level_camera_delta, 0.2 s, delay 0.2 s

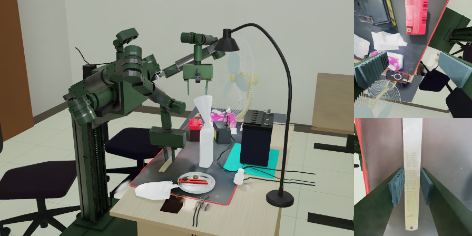R -32 782 1611, 7 98 20, 95 0 -31, 26. L 108 586 1999, 1 100 0, -100 1 0, 86. Camera 802, 0 34 94, 100 0 0

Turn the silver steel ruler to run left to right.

R499504500500499500520 L500500500
